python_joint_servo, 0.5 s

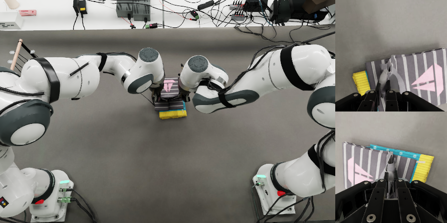R joints 19 19 25 -126 -26 152 142, 426 -98 116, 18 10 -98, -95 -22 -20, 11. L joints -45 28 -6 -108 3 140 -134, 418 18 114, 4 -7 -100, 99 -15 5, 11. Camera -66 -7 1043, 39 -2 -92, -3 -100 1
right.servo_j([0.339, 0.335, 0.430, -2.200, -0.452, 2.659, 2.474])
right.gripper.move(0.011)
left.servo_j([-0.779, 0.487, -0.102, -1.881, 0.057, 2.445, -2.331])
left.gripper.move(0.011)

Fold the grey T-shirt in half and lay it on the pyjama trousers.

right.servo_j([0.409, 0.330, 0.378, -2.271, -0.587, 2.745, 2.637])
right.gripper.move(0.000)
left.servo_j([-0.820, 0.471, -0.091, -1.972, 0.115, 2.546, -2.396])
left.gripper.move(0.000)
